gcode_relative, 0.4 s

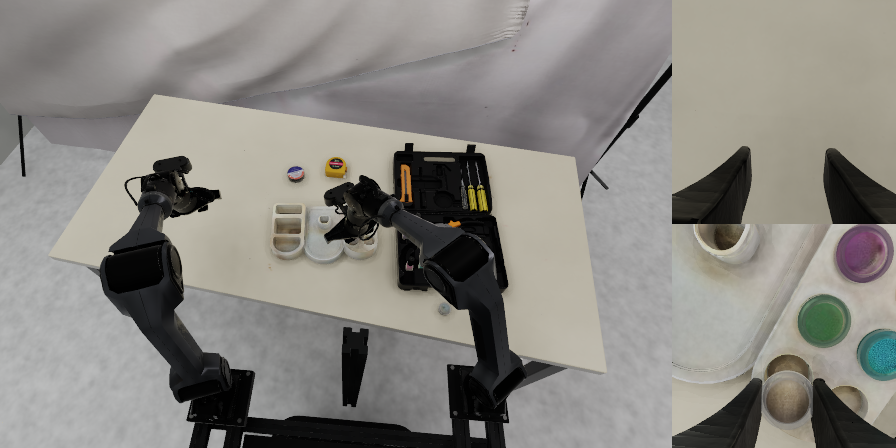R 364 -16 73, 14 6 -99, 45 -89 0, 27. L 415 386 136, 36 9 -93, 24 -97 0, 39. Camera -132 15 962, 51 1 -86, 0 -100 -2

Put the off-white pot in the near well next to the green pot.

T1 G91 G1 X1.9 Y0.3 Z-7.3 A-0.5 B0.7 C0.5 S20.6
T2 G91 G1 X0.0 Y0.0 Z0.0 A0.0 B0.0 C0.0 S39.9
